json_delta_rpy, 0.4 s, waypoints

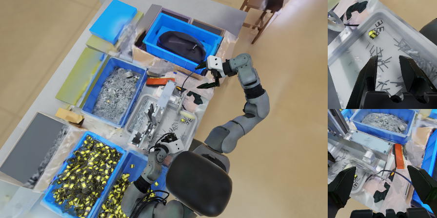R 173 -341 263, 68 43 -59, 52 -85 -3, 82. L 133 -91 76, -18 -72 -67, -78 51 -35, 33. Camera 146 -6 853, 13 -23 -96, -86 -50 0

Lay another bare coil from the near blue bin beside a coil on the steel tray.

{"right": {"position": {"x": 0.0, "y": 0.0, "z": -0.1}}, "left": {"position": {"x": 11.3, "y": 100.2, "z": 40.9}, "rotation": {"roll": 16.2, "pitch": -12.1, "yaw": -20.5}, "grip": 0.41}}
